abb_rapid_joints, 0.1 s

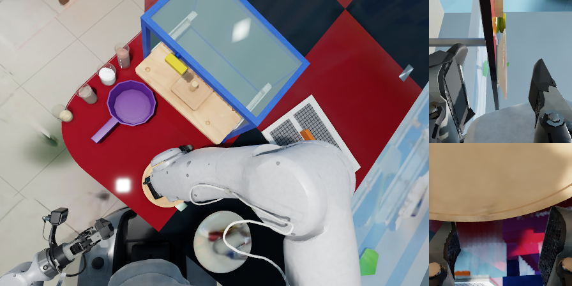R joints -158 100 116 -98 -10 -10 41, 327 -111 14, 14 -26 -95, 88 47 0, 61. L joints 118 -79 -91 -75 -18 -53 -69, 139 126 9, 50 -87 0, 0 0 100, 42. Camera 297 3 846, 10 -22 -97, -2 -97 22
T_ROB_R: MoveAbsJ [-157.9,100.4,115.8,-97.7,-9.8,-10.4,41.2], vmax, fine, tool0;
T_ROB_R: g_MoveTo 61.2;
T_ROB_L: MoveAbsJ [118.2,-78.7,-90.9,-74.7,-18.1,-52.9,-68.9], vmax, fine, tool0;
T_ROB_L: g_MoveTo 42.1;

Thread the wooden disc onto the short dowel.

T_ROB_R: MoveAbsJ [-158.8,101.9,118.0,-98.0,-8.1,-9.1,43.4], vmax, fine, tool0;
T_ROB_R: g_MoveTo 59.9;
